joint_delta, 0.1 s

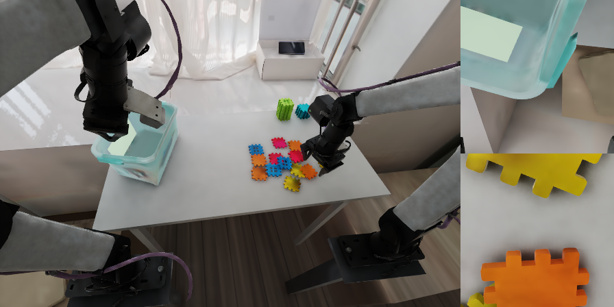R joints 15 98 52 -44 0 80, 262 -238 35, 0 1 -100, -91 -42 0, 67. L joints -16 80 84 -88 -22 71, 246 304 257, 19 33 -92, -98 -3 -21, 61. Camera -92 103 560, 62 -10 -78, -10 -99 5

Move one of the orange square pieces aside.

R497520492526503499501 L500500500500500500501
